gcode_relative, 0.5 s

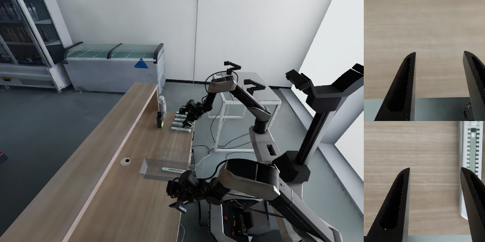R 506 -361 104, 64 -3 -77, -4 -100 1, 34. L 500 204 136, 71 -5 -70, -6 -100 0, 33. Camera 422 538 864, 8 -78 -62, -99 -11 0

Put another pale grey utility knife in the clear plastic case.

T1 G91 G1 X-0.9 Y-24.8 Z-10.4 A0.4 B-0.2 C0.1 S35.0
T2 G91 G1 X0.0 Y0.0 Z0.0 A0.0 B0.0 C0.0 S33.7
